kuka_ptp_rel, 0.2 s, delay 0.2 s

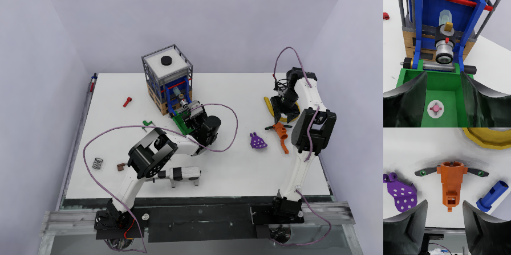R joints -10 129 114 -75 -1 -15, 399 -389 95, 4 0 -100, 8 -100 0, 51. L joints -52 126 74 39 -78 -26, 434 35 126, 88 47 -4, 46 -86 24, 49. Camera -169 60 981, 52 -3 -86, -3 -100 2

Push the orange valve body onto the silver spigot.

R: PTP_REL {A1 -0.18, A2 0.20, A3 -1.17, A4 1.07, A5 -0.03, A6 -0.18}
R: GRIP(52.4)
L: GRIP(49.2)
